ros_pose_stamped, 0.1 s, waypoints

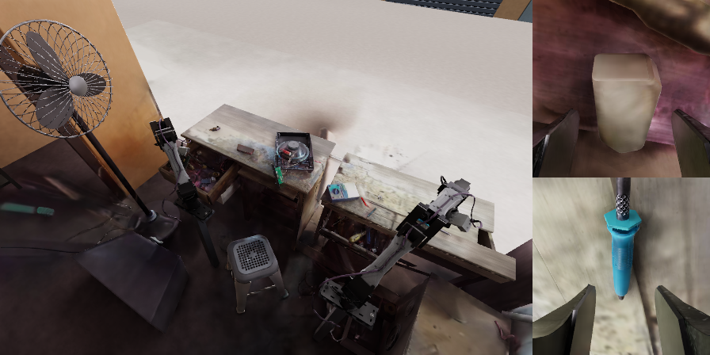R 522 -577 64, 24 -22 -94, -95 16 -28, 43. L 195 746 -104, 25 7 -97, 28 -96 0, 68. Camera -389 -285 982, 57 37 -74, 54 -84 0
right_pose: {position: {x: 0.5219, y: -0.5768, z: 0.0643}, orientation: {x: -0.625, y: 0.763, z: -0.164, w: 0.022}}
right_gripper: {position: 0.0426}
left_pose: {position: {x: 0.1949, y: 0.7460, z: -0.1043}, orientation: {x: -0.982, y: -0.139, z: -0.129, w: 0.017}}
left_gripper: {position: 0.0677}

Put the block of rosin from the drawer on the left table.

right_pose: {position: {x: 0.5222, y: -0.5764, z: 0.0665}, orientation: {x: -0.625, y: 0.763, z: -0.163, w: 0.022}}
right_gripper: {position: 0.0424}
left_pose: {position: {x: 0.1980, y: 0.7470, z: -0.1114}, orientation: {x: -0.982, y: -0.136, z: -0.130, w: 0.021}}
left_gripper: {position: 0.0680}
